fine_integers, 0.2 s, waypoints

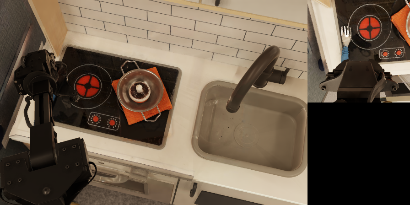R 274 166 72, 0 0 -100, -8 -100 0, 38. Camera 2 -102 872, 36 9 -93, 24 -97 0
27399,16625,7224,-31372,1272,3,3811

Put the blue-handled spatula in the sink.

25967,19684,6337,-31283,2819,33,3822
